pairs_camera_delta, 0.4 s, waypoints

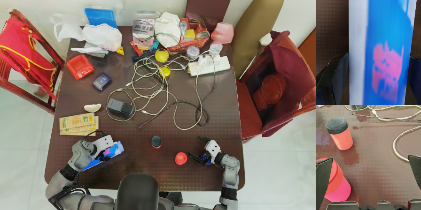R 164 179 1000, -77 -36 52, 60 -69 40, 81. L -229 215 1029, 40 28 87, 42 79 -44, 57. Camera 1108, 0 -35 -94

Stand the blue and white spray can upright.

R: position x=+0 y=+0 z=+0 rotation rx=+0.0 ry=+0.1 rz=+0.0 grip=+1 | L: position x=+5 y=-22 z=-24 rotation rx=+8.4 ry=+9.2 rz=-6.1 grip=-40
